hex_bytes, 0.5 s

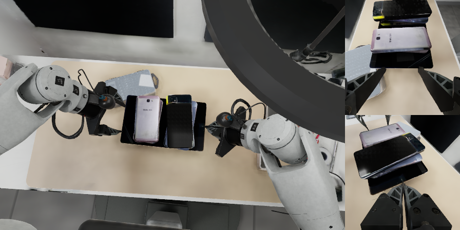R 105 764 189, -53 79 30, 50 0 87, 0. L -152 760 218, 51 86 -4, -7 0 -100, 82. Camera 836, 0 96 28, 100 0 0

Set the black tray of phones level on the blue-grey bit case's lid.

8F88C48C687980176FF8474F772783875805771000
